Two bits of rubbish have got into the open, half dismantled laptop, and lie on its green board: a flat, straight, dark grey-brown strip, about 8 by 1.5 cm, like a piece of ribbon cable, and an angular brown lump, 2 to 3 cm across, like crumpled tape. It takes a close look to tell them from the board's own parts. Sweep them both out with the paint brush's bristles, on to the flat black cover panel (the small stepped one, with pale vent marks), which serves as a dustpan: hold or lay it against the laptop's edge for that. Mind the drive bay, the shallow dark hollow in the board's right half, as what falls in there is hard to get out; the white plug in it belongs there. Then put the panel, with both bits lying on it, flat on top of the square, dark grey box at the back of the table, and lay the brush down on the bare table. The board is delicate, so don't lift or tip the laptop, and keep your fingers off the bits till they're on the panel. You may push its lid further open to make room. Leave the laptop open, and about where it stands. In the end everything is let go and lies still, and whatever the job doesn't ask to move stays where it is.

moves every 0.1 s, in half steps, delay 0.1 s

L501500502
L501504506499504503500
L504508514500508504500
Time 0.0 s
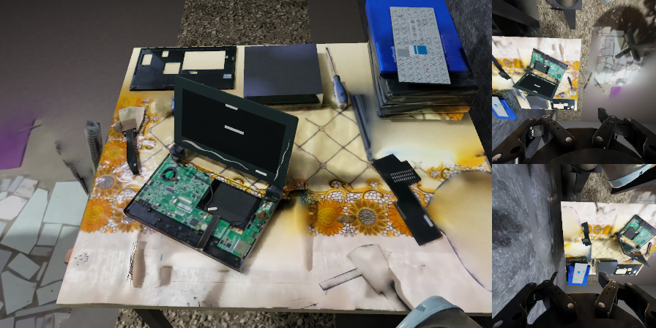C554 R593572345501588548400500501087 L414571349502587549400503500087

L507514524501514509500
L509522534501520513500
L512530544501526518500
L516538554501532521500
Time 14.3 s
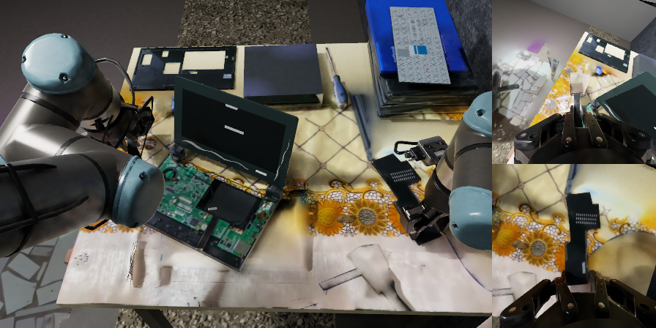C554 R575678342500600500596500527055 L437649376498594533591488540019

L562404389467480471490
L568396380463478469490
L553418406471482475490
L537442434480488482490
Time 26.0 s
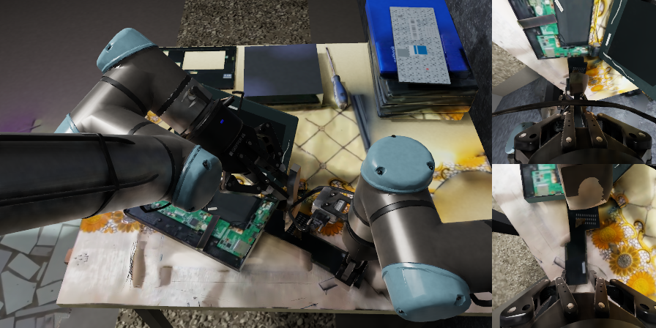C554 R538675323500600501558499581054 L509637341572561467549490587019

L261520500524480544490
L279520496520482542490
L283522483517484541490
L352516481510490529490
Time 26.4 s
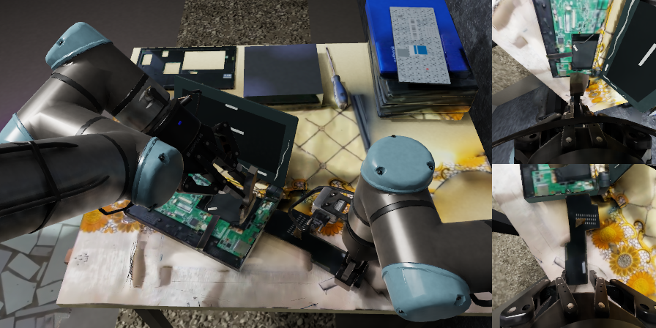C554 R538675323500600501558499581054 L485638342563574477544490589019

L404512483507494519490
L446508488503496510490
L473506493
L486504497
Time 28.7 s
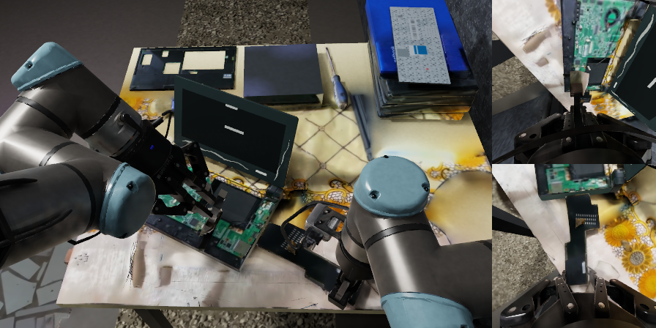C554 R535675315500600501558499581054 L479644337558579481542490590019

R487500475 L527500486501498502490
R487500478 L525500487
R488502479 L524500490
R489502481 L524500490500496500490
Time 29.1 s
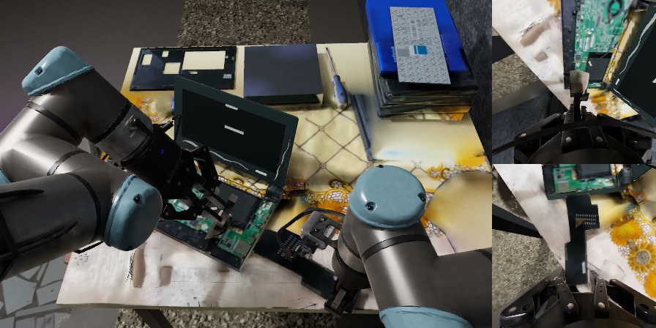C554 R533675312500600501558499581054 L483644335558580482541490591019

R489502481501500502490 L523500491500494500490
R488500484 L523498491500490500490
R489500486 L522498494500488500490
R490500487 L520498495500488500490
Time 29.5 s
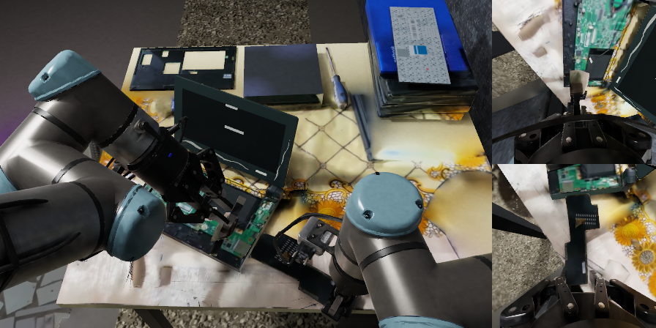C554 R532675310500600501558499581054 L485644334558580484539490592019

R492500491 L519498496500488500490
R496500493 L516500495500488500490
R497500495 L514500496500488500490
R498500497 L512500497500490500490
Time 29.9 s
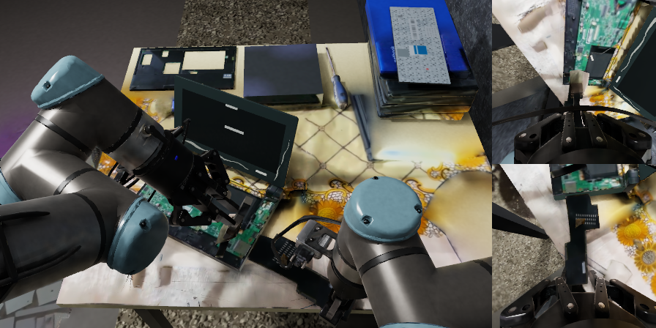C554 R531675309500600501558499581054 L488644334559579487534491594019

L512498497499490498490
L511498498499492498490
L508498498500494500490
L508500498500494500490
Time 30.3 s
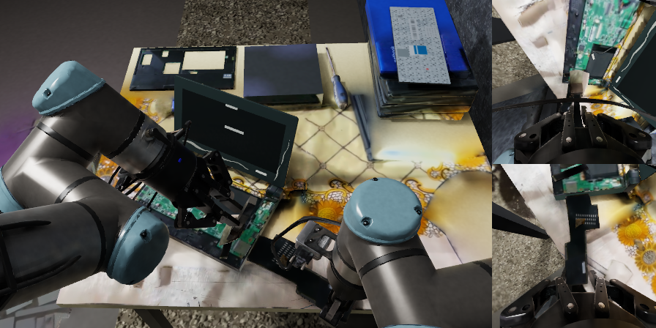C554 R531675309499600501558499581054 L489644333560579489530491595019

L508500498
L508500498500494500490
L508498498500494500490
L508498498500494500490
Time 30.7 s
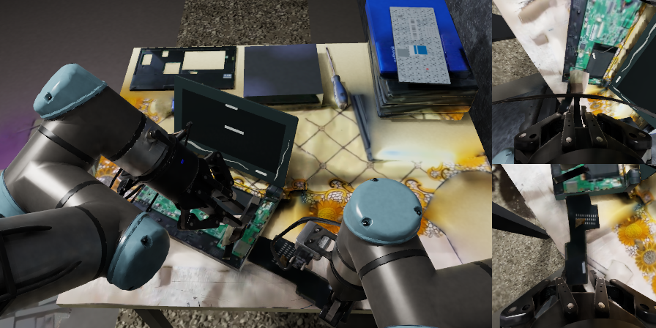C554 R531675309499600501558499581054 L490644333560579490528491596019

L508498498500494500490
L509500499500494500490
L509500499500494500490
L509500499500494500490
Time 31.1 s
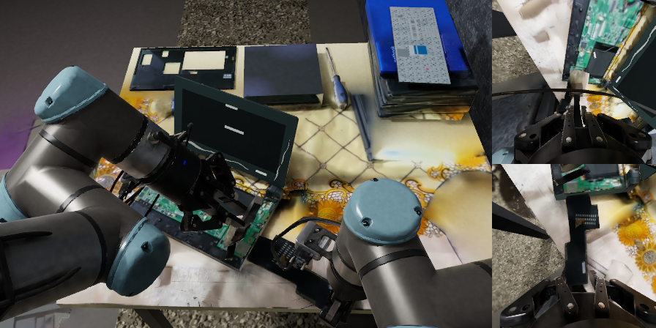C554 R531675309499600501558499581054 L491644333561579492526491596019

L506500499
L505500497
hold
hold
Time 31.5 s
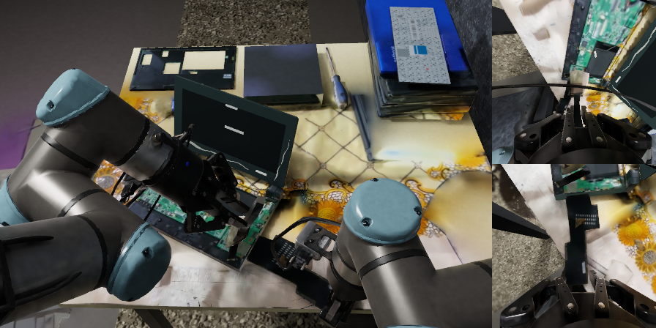C554 R531675309499600501558499581054 L492644333561579493524491597019

hold
hold
hold
L507498500502492499490
L513498499501486497490
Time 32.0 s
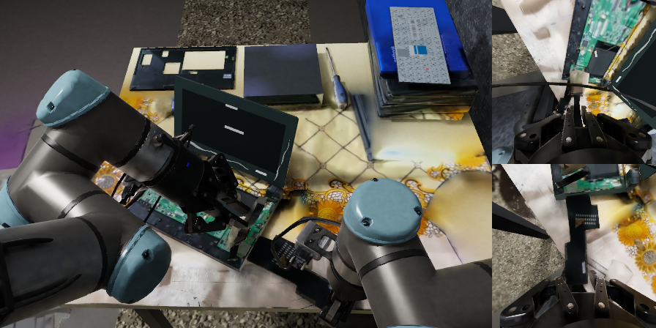C554 R531675309499600501558499581054 L492644333561579493523491597019

L521498499501484497490
L526500496501482497490
L529500494500486496490
L531500493498488497490
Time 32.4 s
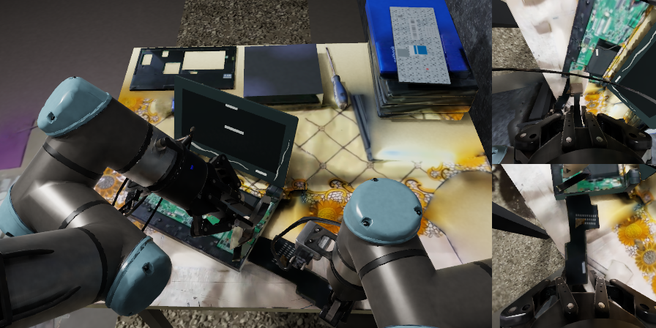C554 R531675309499600501558499581054 L494644332562578497517490598019

L531500493500492496490
L532500491499494494490
L530502492498498492490
L529502490498500489490
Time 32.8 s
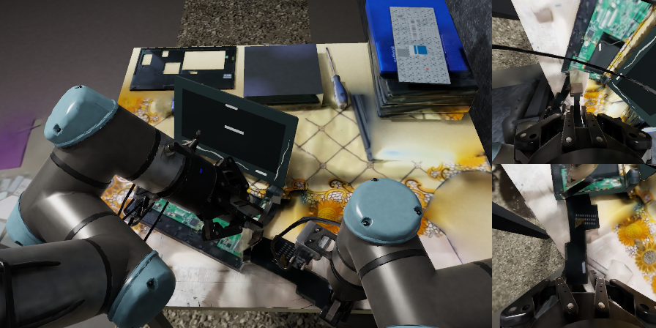C554 R531675309499600501558499581054 L498643332564577499513490599019

L526502489496500486490
L526500489497502483490
L518496491497502488490
L510490494498502492490
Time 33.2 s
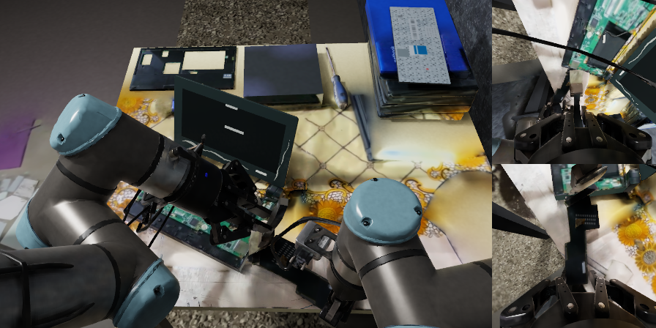C554 R531675309499600501558499581054 L501643330568573498513490599019

L505486497
L502488499
L500486500
L499484503
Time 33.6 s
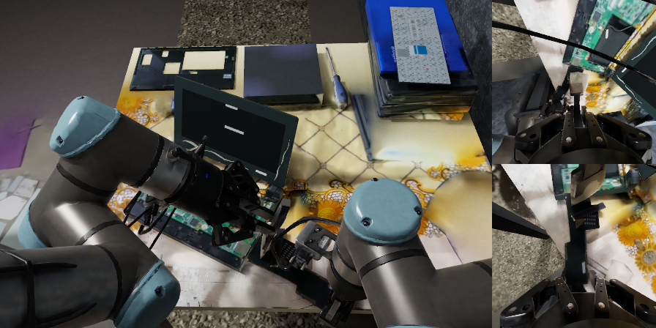C554 R531675309499600501558499581054 L502642330569572497513491599019

L498484504
L498486504
L498486504
L498488504
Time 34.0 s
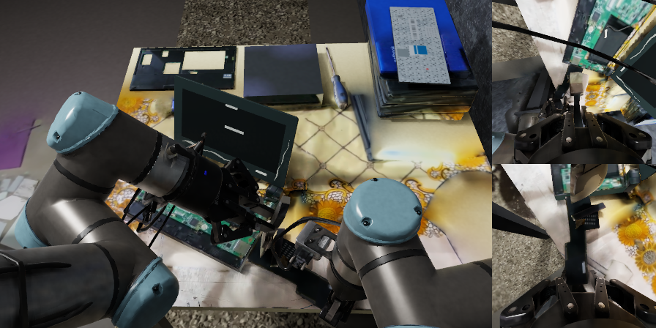C554 R531675309499600501558499581054 L502641330569572497513491599019

L499488503
L499488503
L499488503
L499490503
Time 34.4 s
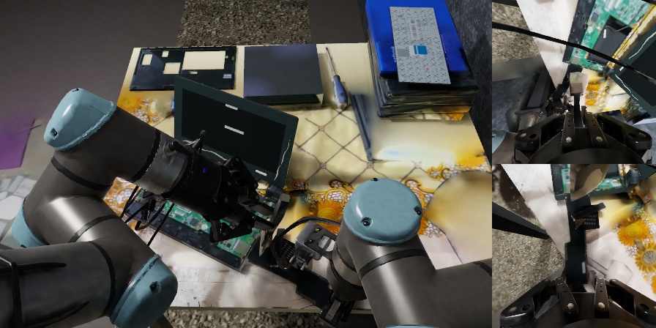C554 R531675309499600501558499581054 L502639330569572497513491599019

L499490503
L499490503
L499490503
L499490503
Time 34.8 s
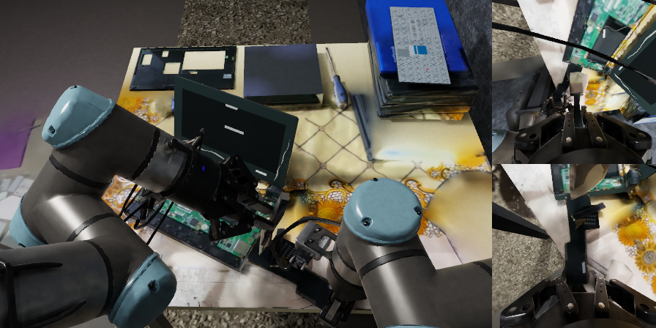C554 R531675309499600501558499581054 L501638330569572497513491599019

L498490504
L498490504
L498490504
L499492503
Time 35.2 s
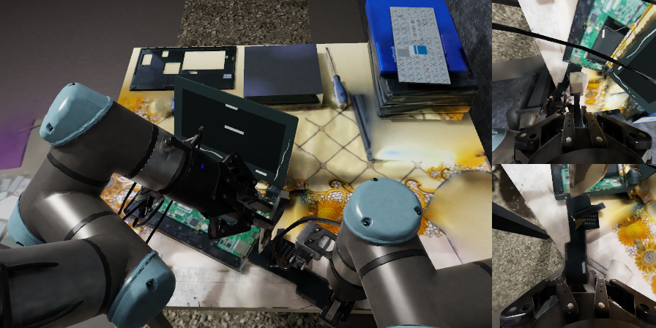C554 R531675309499600501558499581054 L501637330569572497513491599019

L499494503
hold
hold
hold
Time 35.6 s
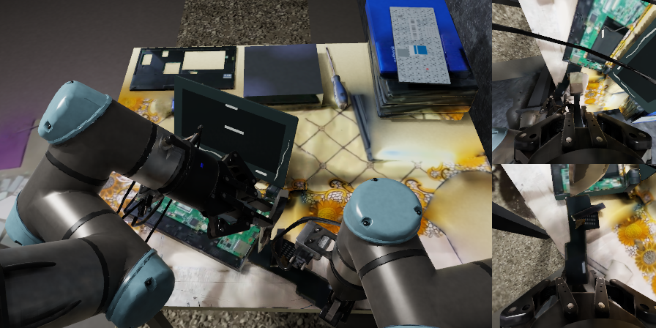C554 R531675309499600501558499581054 L501637330569572497513491599019

R508490498 L487488505504502502490
R515480494 L475480508505504504490
R529464501 L454464513508508509490
R537452508501502502490 L439454518511510514490
R549436536 L419438525515514517490
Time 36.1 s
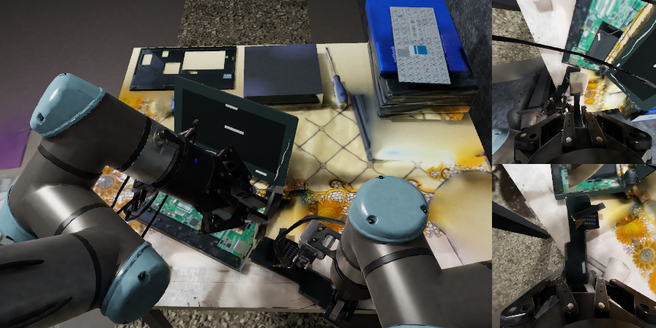C554 R533672308500600501558499581054 L498634331568574498516489598019

R559426560501504502490 L405428528518516522490
R565418582501506502490 L395420530519520524490
R571412595501506502490 L388416531520520525490
R573410603501508502490 L384412532520522525490
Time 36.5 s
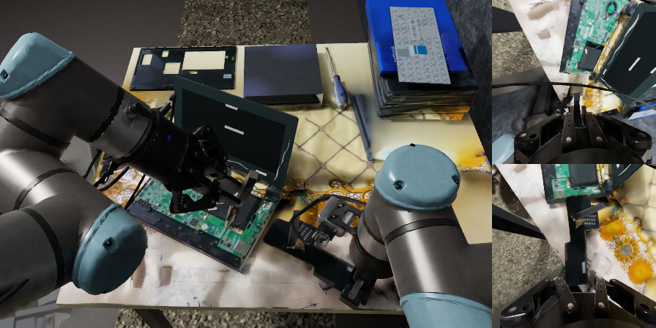C554 R540664316499600501560500580054 L486625335561580499524483596019

R572408606501508502490 L383412530520522525490
R573408608501508502490 L383410530520522525490
R573410608501506502490 L383410530520520525490
R574410609501506502490 L381410531521520527490
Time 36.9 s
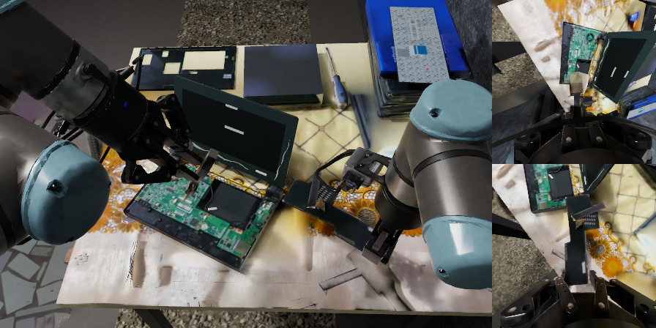C554 R549653329498600502562500578054 L472614339552586501534479591019

R574410609501506502490 L382412533521520527490
R574410609501506502490 L382412533521522527490
R574410609501508502490 L382412533521522527490
R556432583 L412432524514516520490
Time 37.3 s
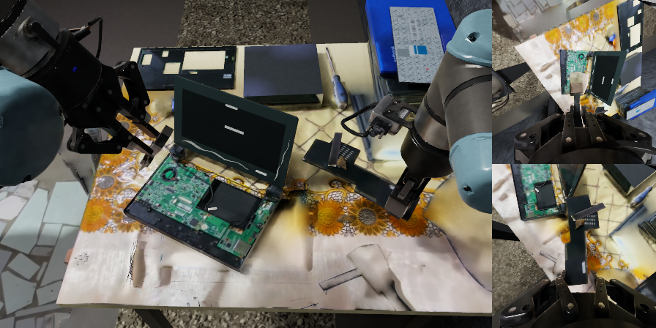C554 R558642342498600502564500577054 L458604343542591505545475586019

R540454555 L439454515510510513490
R523474531 L466474509505506509490
R511486514 L483488503
R505494509 L492494502
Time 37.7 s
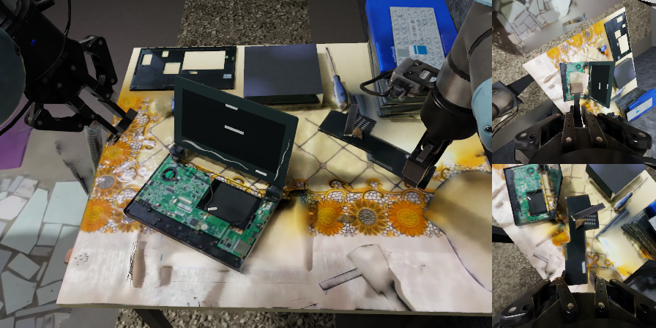C554 R562636348497600502566500575054 L451598345537593506550474583019

R502496503 L497498502
hold
hold
hold
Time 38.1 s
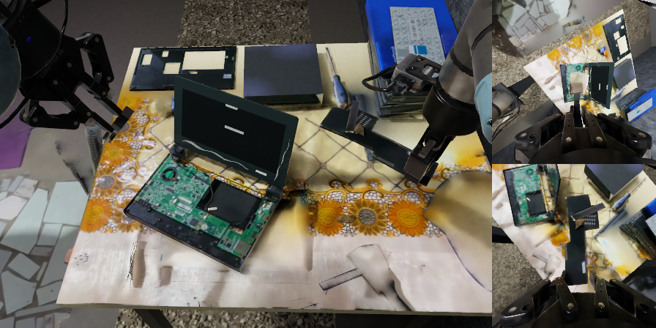C554 R562636349497600503566500575054 L451598345536593507550474583019

hold
L500506504
L500518519504504502490
L498534540509508507490
L496558568516512511490
L492582593521518516490
L490604616527522521490
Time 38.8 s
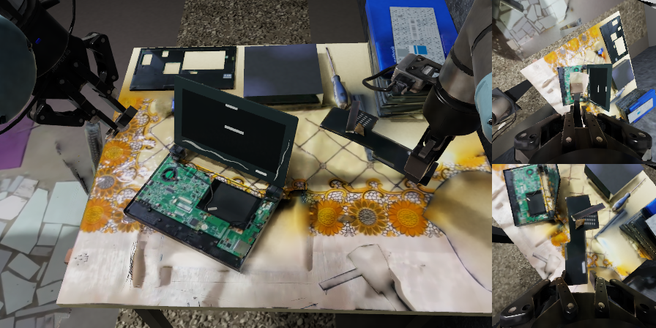C554 R562636349497600502566500575054 L450602351534594510554472580019

L485626632531528526490
L480642642535532531490
L474656648538534536490
L466666646540536539490
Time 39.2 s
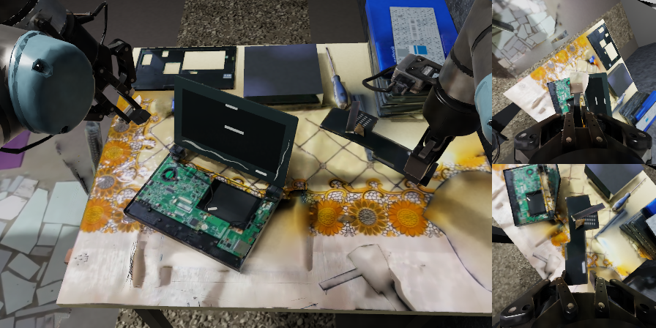C554 R562636349497600503566500575054 L448617367525595519566469569019

L457672639542536543490
L451674629541536545490
L443672615538536547490
L437664598536536549490
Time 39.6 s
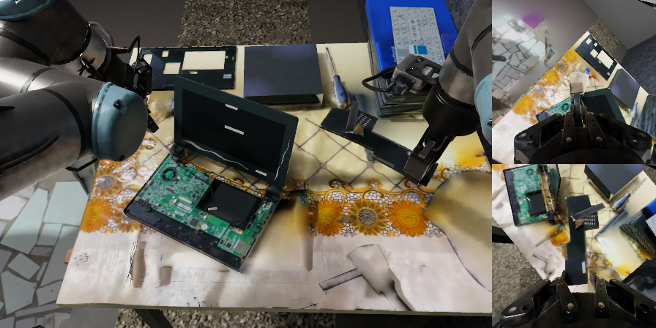C554 R562636349497600503566500575054 L443638385512594533580472552019

L431654580534534550490
L430640562531530549490
L430624546528528546490
L431608532524524544490
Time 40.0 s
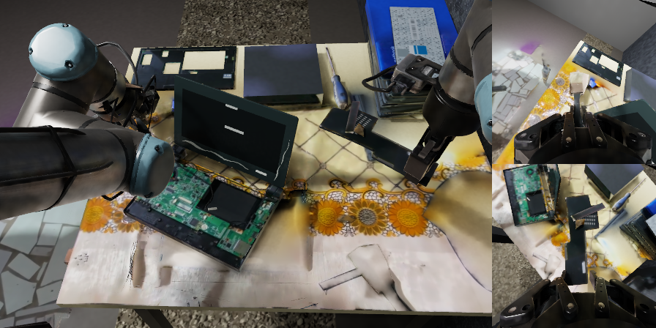C554 R562636349497600503566500575054 L435656395498589545591483537019

L435590520519520540490
L443574510516518535490
L454558504513514530490
L465540500510510520490
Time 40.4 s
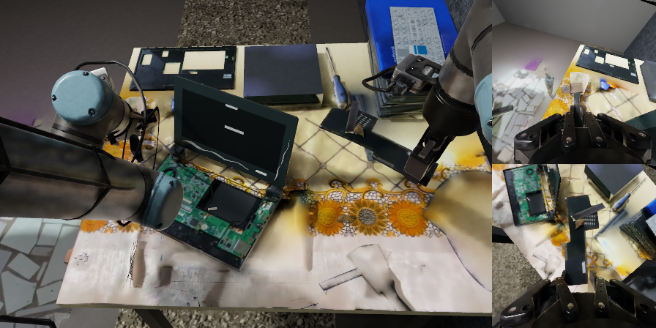C554 R562636349497600503566500575054 L427667398488584553596495528019

L478526499505506513490
L487514498504504507490
L493508497
L498504497
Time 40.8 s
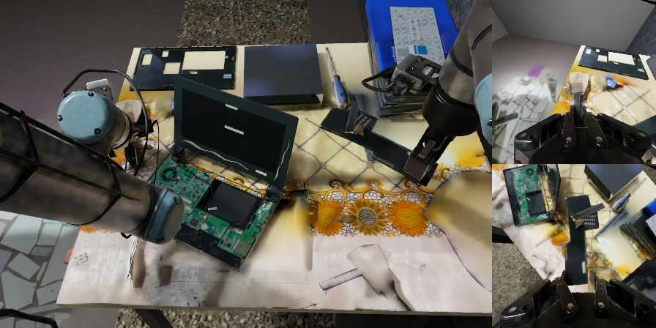C554 R562636349497600503566500575054 L425669398485582555597500526019

L499504498
hold
hold
hold
